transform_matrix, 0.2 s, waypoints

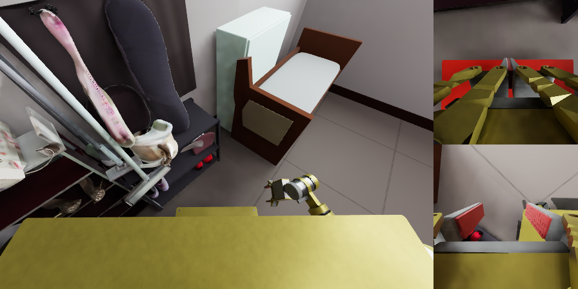R 298 -298 -288, 13 16 -98, -99 3 -13, 70. L -20 492 -511, 33 27 -90, 63 -78 -1, 0. Base. Camera 63 -2 597, 55 0 -83, -1 -100 0
right matrix: -0.005 -0.991 0.134 0.298 -0.986 0.027 0.164 -0.298 -0.166 -0.131 -0.977 -0.288; gripper: 0.070
left matrix: 0.703 0.629 0.331 -0.020 0.566 -0.777 0.275 0.492 0.431 -0.006 -0.903 -0.511; gripper: 0.000
base: 0.000 0.000 0.000

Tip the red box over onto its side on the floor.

right matrix: 0.001 -0.991 0.136 0.298 -0.987 0.021 0.162 -0.298 -0.164 -0.134 -0.977 -0.288; gripper: 0.072
left matrix: 0.702 0.628 0.337 -0.017 0.566 -0.778 0.273 0.493 0.433 -0.001 -0.901 -0.518
